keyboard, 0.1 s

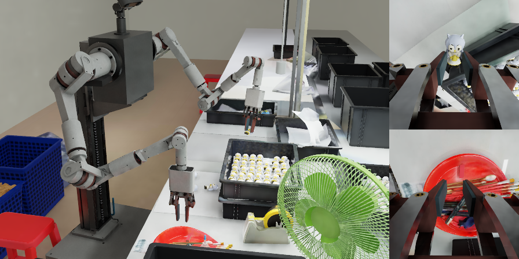R -43 818 1338, 0 100 0, 97 0 -24, 25. L 265 713 1968, -14 98 -17, 75 -1 -66, 25. Camera 923, 0 34 94, 100 0 0

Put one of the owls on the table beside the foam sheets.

L> a12 f11 w23 e5 x15
